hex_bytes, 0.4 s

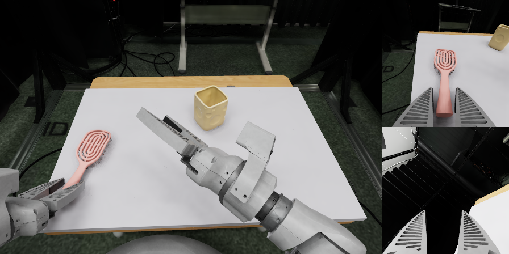R -57 328 300, -75 -6 66, 39 76 52, 80. L -289 534 263, 21 64 74, 98 -11 -18, 49. Camera 564, 2 76 65, 100 -2 0

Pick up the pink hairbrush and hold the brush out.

8008008008008008005457FB801872800800800962
